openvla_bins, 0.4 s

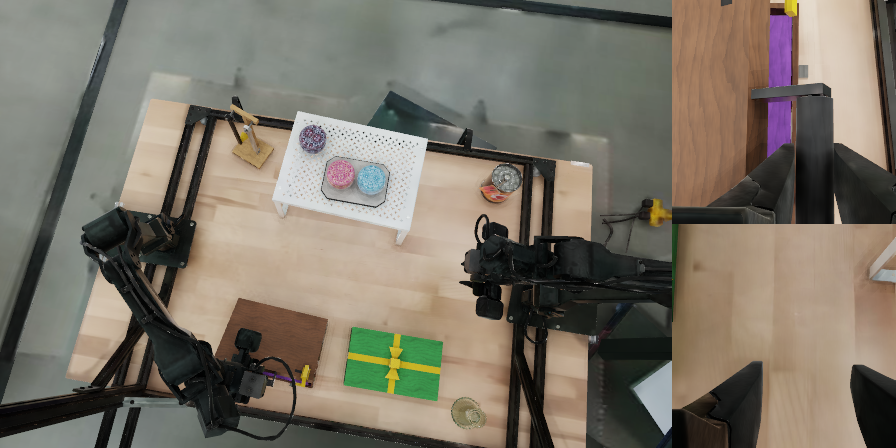R 268 101 937, -46 17 87, 17 -95 27, 33. L -162 326 953, 45 35 82, -23 94 -27, 13. Camera 1147, 0 -27 -96

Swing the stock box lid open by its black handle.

128 128 128 128 128 128 108 139 69 95 128 128 128 11
